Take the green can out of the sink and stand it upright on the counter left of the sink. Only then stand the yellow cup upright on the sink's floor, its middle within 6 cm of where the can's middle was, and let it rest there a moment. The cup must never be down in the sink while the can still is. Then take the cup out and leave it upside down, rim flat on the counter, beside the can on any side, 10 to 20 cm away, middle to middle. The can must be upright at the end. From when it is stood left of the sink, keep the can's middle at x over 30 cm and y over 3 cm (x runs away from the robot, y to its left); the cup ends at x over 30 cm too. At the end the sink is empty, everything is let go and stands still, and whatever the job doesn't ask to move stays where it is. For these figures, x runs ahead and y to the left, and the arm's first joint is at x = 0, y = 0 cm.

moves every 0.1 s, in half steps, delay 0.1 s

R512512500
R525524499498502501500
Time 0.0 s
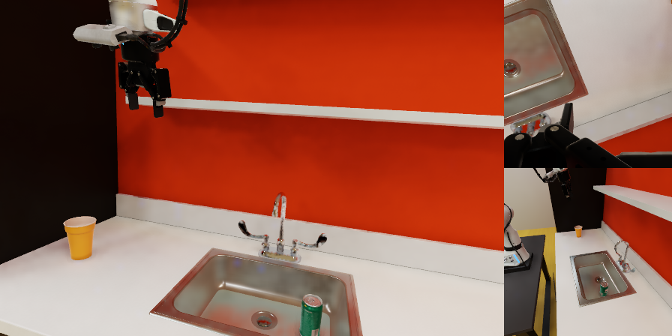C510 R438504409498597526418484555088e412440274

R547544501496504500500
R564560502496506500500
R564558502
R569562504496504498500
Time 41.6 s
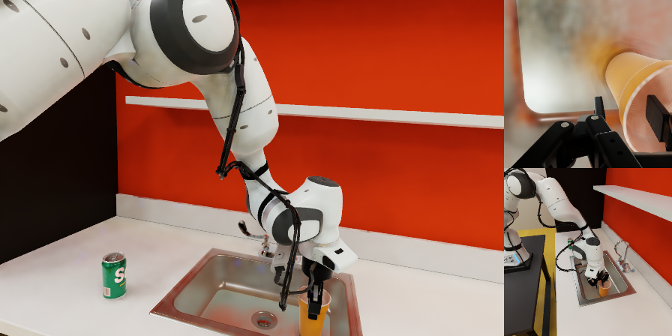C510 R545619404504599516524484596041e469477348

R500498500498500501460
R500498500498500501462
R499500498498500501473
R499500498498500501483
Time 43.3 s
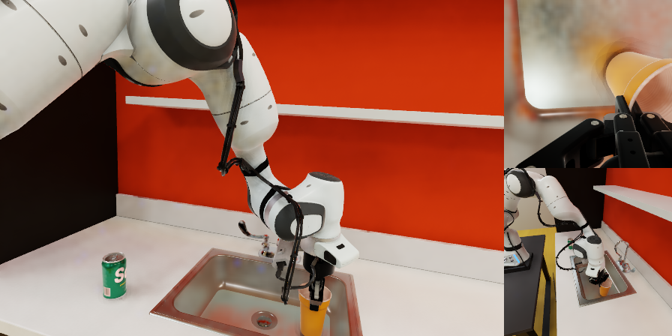C510 R546615405504599515524485596005e468476347

R492398493
R488408491
R484422488
R484452488
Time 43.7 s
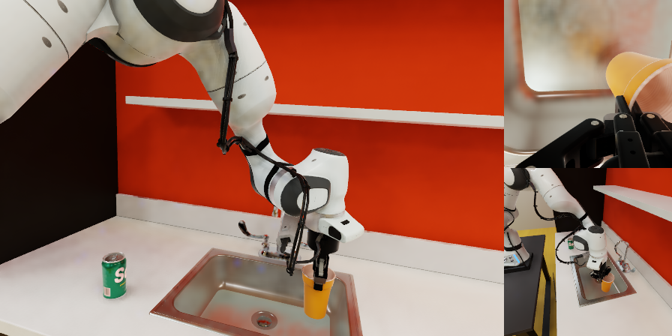C510 R547600406504599515524484596005e464469344

R484478488
R487496489
R488504491
R490504492
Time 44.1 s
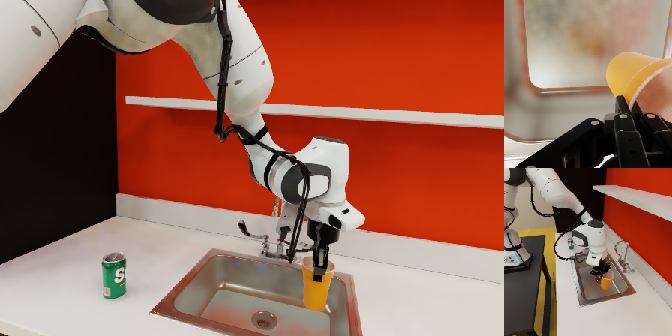C510 R546597405503599515524485596005e462466343

R493500495
R495498496
R497496499
R500496500
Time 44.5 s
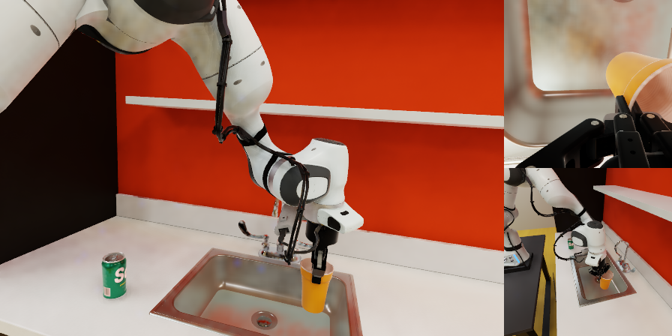C510 R545598404503599515524485596005e462465343

hold
hold
hold
hold
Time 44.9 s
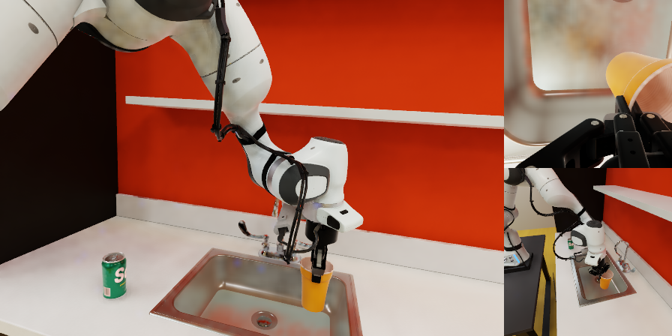C510 R545597404503599515524485596005e462465342

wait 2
R492488502
R482476506
R459452510
R439434510
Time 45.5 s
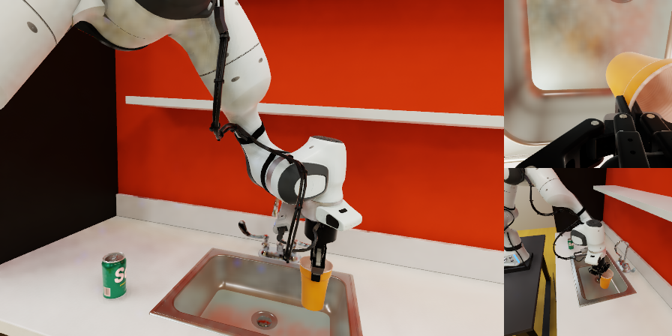C510 R543595405504599515523484596005e460463342

R420430510
R407434508501504502495
R404444505
R401458505
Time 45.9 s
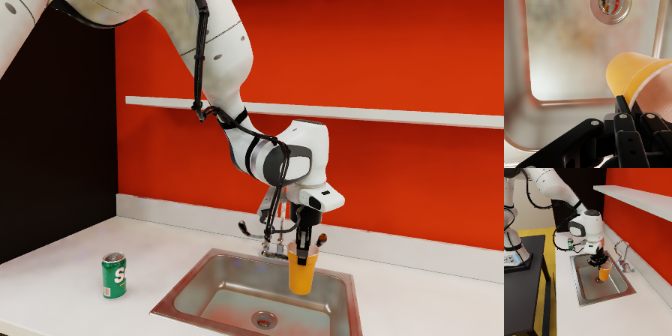C510 R534587408504599516523483596005e454457339

R401472505
R402480506
R403486508
R404490510
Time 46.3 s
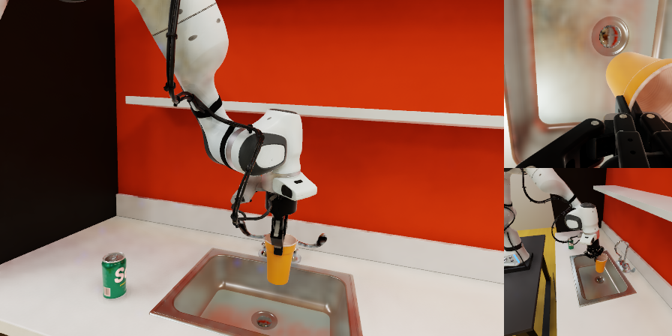C510 R519584411503599516524484596005e446451336

R407492511
R408492510
R409492511500504500495
R410490513
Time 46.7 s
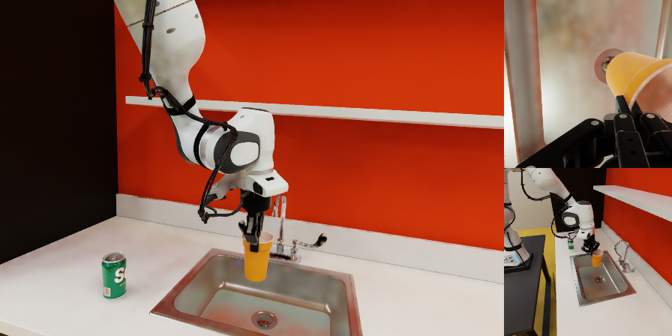C510 R504584413503599515524484596005e441448334

R410490516
R410488516
R410490516
R410490516
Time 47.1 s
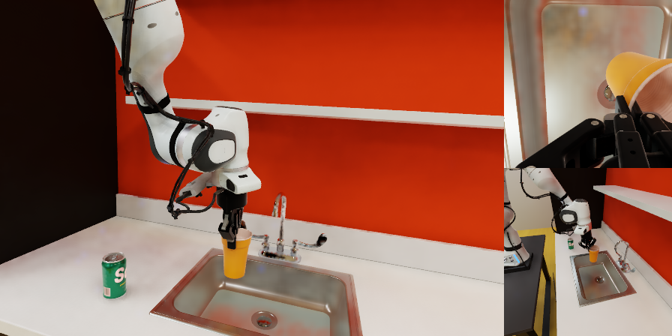C510 R489584416503599515524485596005e436446332

R411490517502504499495
R409490518
R410488520
R408490521
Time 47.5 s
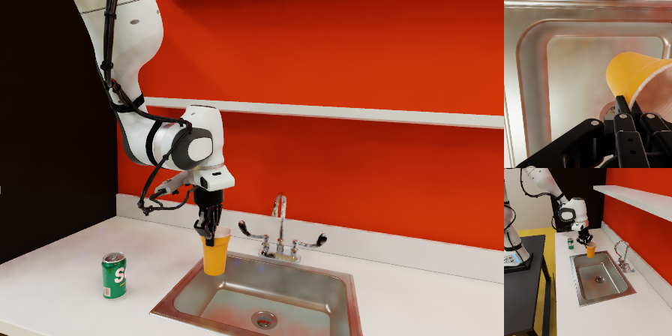C510 R473584418504599515525485596005e431445330

R409490523
R409492523503504501495
R409496523
R409498523
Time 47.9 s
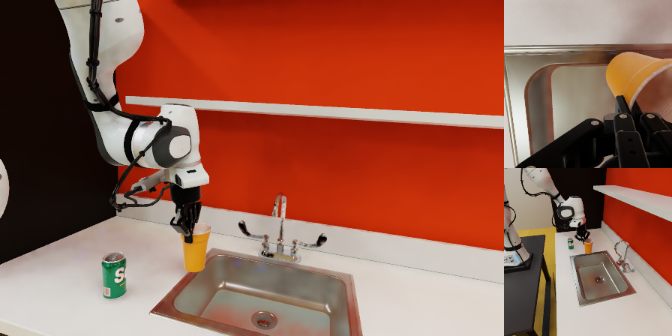C510 R458584421504599515525485596005e427444330

R418508522
R430514520
R446518518
R460522519
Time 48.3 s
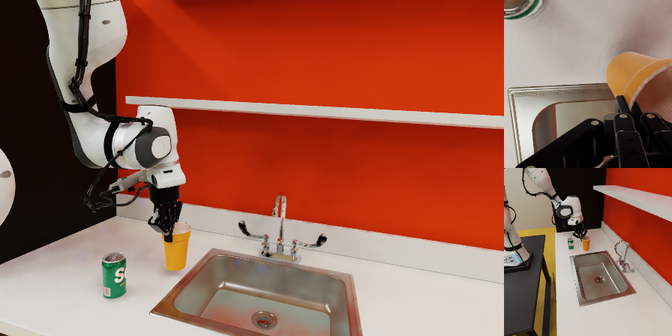C510 R447585423504599515525484595005e424444330

R474520520
R483524519
R491526519
R492526518
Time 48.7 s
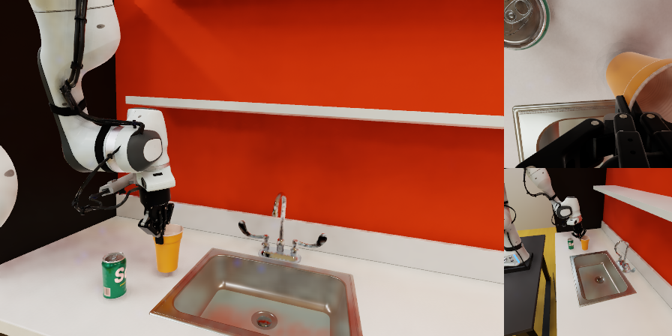C510 R442587423504599516526484595005e423444331

R492526518
R492526518
R492526518
R493524520
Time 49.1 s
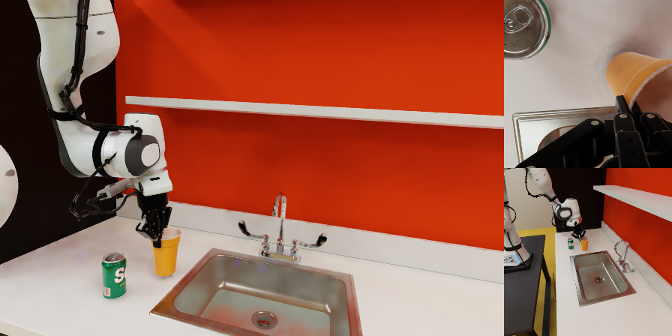C510 R440590423504599516526484595005e422445333

R498518520
R499512519
R502508520
R502506520
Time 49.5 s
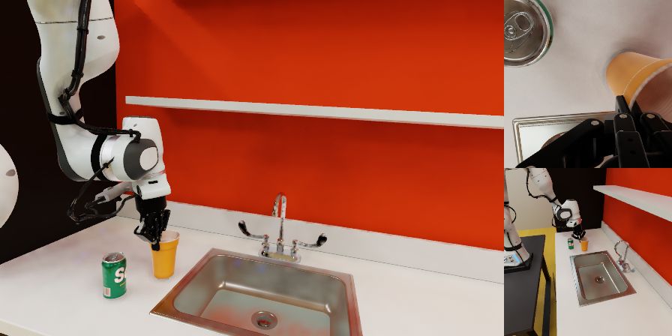C510 R440591423504599515525484595005e422446335

R502506520
R502506520
R502506515
R502506511
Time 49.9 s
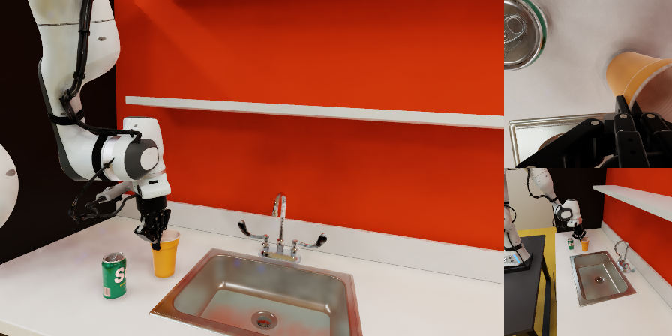C510 R439592425504599516526483595005e422447336

R502504503
hold
R502498496
R501498495
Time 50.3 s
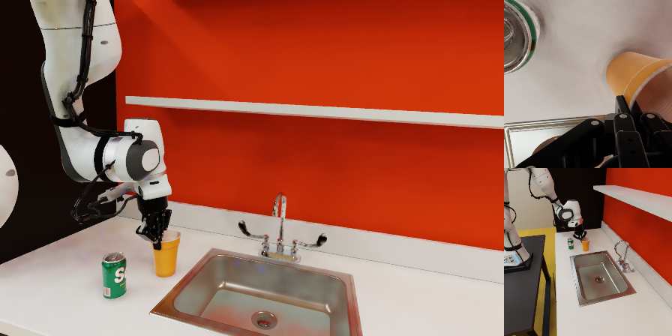C510 R440592426505599516526483595005e422447337

R500498496
R500498496
R500498496
R498498497
R498498497
R498498497
R500498496
R500498496
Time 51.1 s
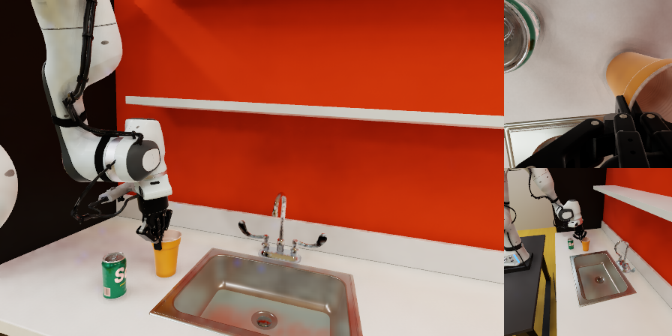C510 R440592426504599516527483595005e422447337

R500498496
R500498496
R500498496
R500498496
R500498496
R498498497498502501536
R498498497498502501536
R499498498500502500534
R498496501502500499524
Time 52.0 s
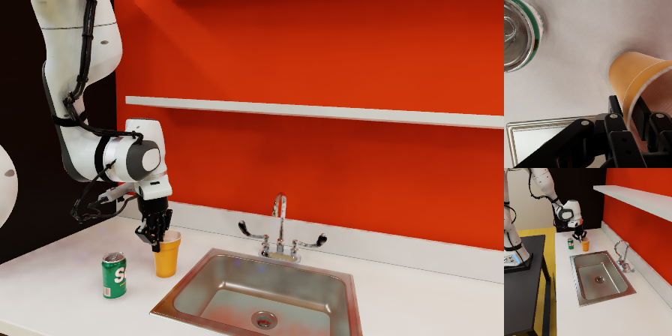C510 R440593425504599515527485595022e422447337

R499496503502500499514
R499496503
hold
hold
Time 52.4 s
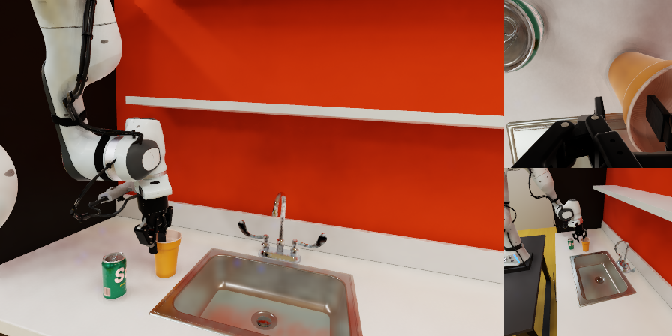C510 R440592425504599515527484595041e422447337

hold
hold
hold
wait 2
R502488499503500505500
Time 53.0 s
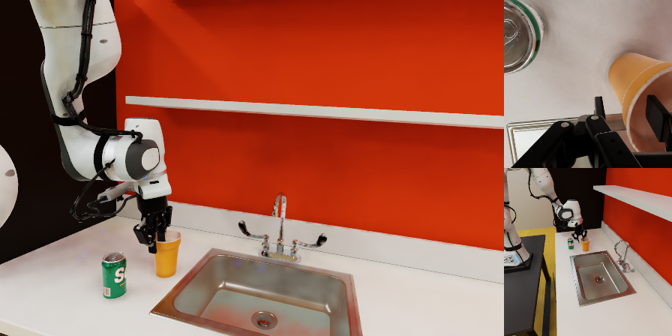C510 R439592425504599515527484595041e422447336

R501474497504500511500
R500446493507500524500
R500422488509498534500
R509428488509496543540
R517442493510494550540
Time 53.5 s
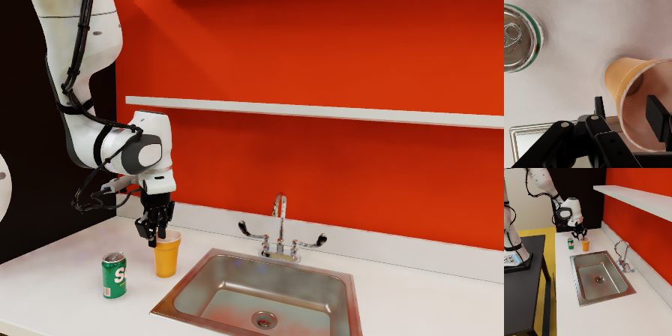C510 R439586425494598518530484594042e424445332

R525468499512494553540
R529492511513494555534
R533504525514494556524
R535512533517494557515
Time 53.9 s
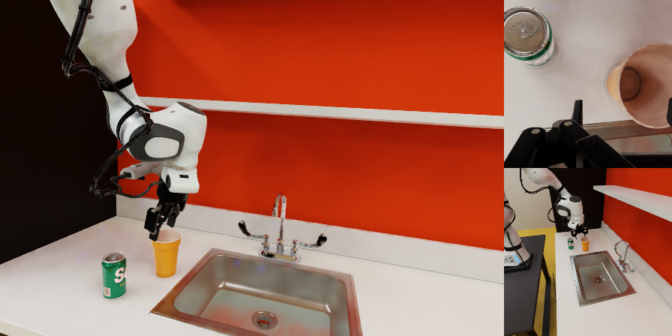C510 R444580422466591524533488594083e430443327

R538518541517494557460
R540524544517496557460
R542526547517496557460
R543528549517496557466
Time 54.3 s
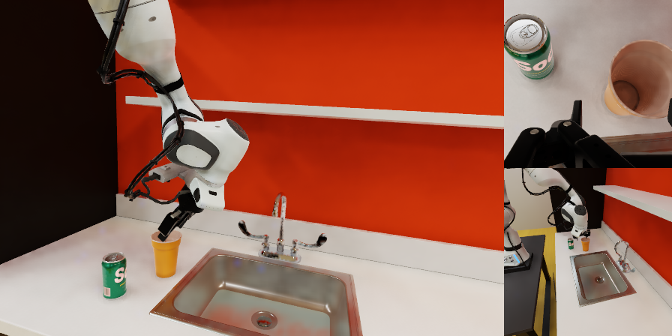C510 R448580423446579528534490594069e438447331

R539532547517498557524
R534538547518498559535
R522550542518498559540
R511558542518500559530
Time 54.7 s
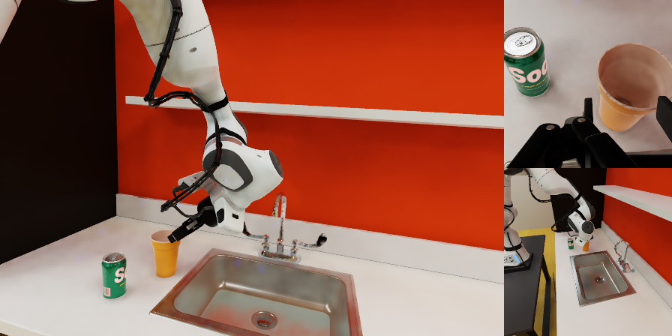C510 R452582425424557531534495594067e451457340

R501568541518500559520
R495570542518500559511
R497556539516502544500
R502552538514502540500
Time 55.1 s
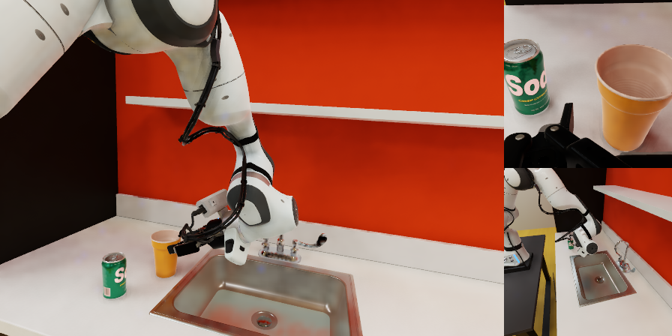C510 R451590427412534532534499594088e463471347

R502544536515502538500
R501536534514502536500
R505532532513504530500
R507532528513506527500
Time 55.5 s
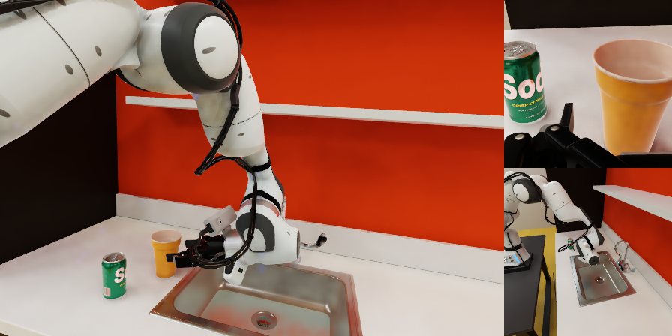C510 R449594428408521532533500595088e470482350

R506528526512506525500
R505526525511506523500
R505526525510506524500
R506528522510506524500
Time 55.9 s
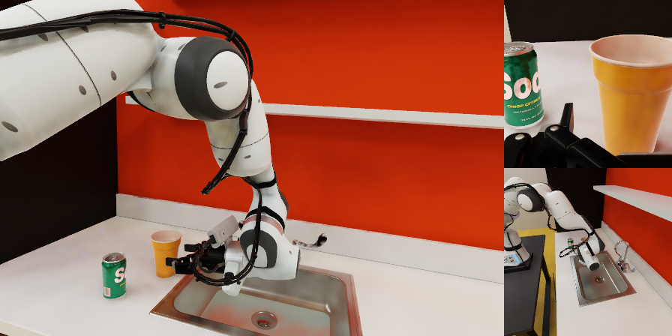C510 R448597429406511532532501595088e473490351

R506526522510506522500
R509522520508506518500
R511516519507506512500
R511510519508506509500
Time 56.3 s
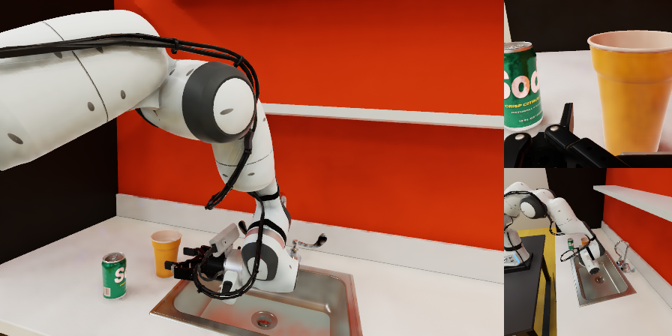C510 R448600429405504532532502595088e476496352

R511506519507506508500
R510506517506506506500
R508508514506506506500
R507508508503504505500
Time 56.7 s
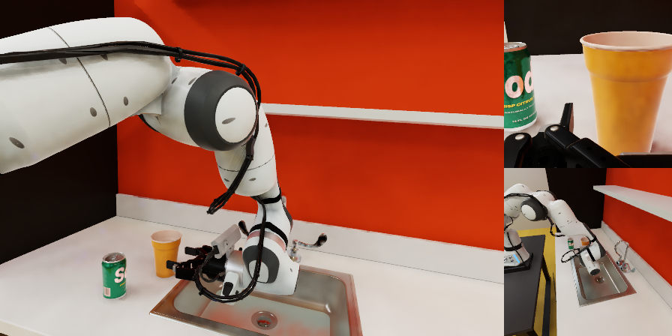C510 R449600431406502533533501594088e477499352

R502506503
hold
hold
hold
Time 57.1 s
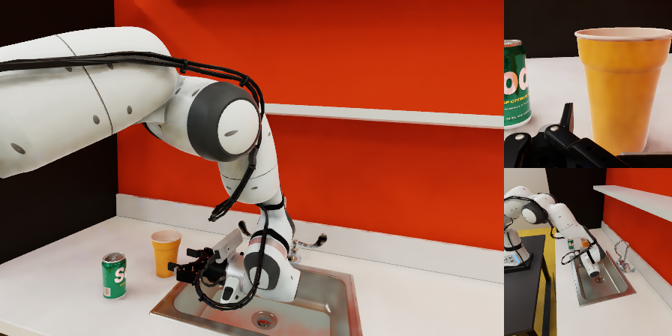C510 R449601432406499535535501594088e478501352

R497496499
hold
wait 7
R498498497
R498500497
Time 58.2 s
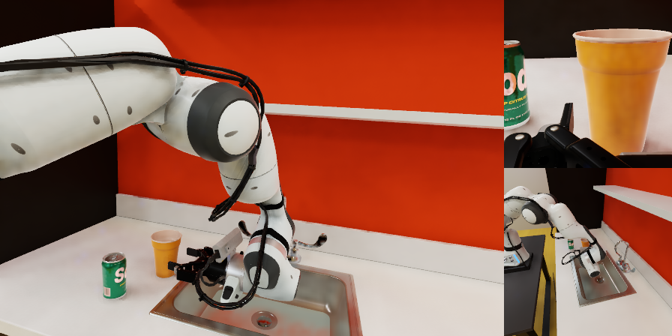C510 R449601432406499535535500594088e478501352

hold
R501502497
R501504497
R502504499
